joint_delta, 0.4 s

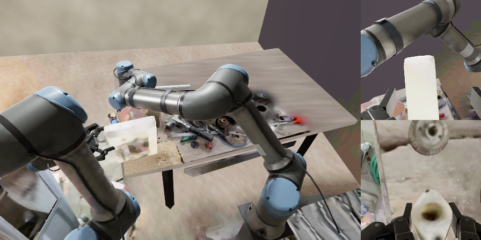R joints -47 -136 -62 -77 99 42, 610 125 75, -17 5 -99, 0 -100 -5, 45. L joints -49 -105 -119 -154 42 210, 362 203 265, 1 -98 20, -95 -7 -29, 87. Camera -256 90 953, 67 -17 -72, -25 -97 0

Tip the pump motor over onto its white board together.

R509525473526483507460 L507507490510510508501
